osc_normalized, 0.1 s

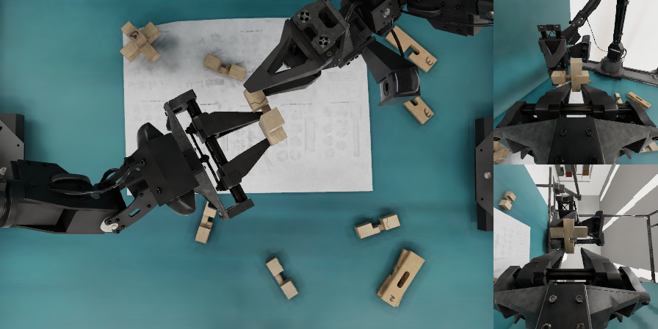R 94 -4 237, -62 78 0, 1 1 100, 36. L 53 -18 206, 47 -87 -15, -88 -48 0, 18. Camera -4 6 698, 2 0 -100, 1 -100 0

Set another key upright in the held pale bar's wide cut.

[0.001, 0.001, 0.000, 0.001, 0.002, 0.104, -0.13, -0.001, 0.001, -0.004, 0.009, -0.006, -0.005, 1.00]
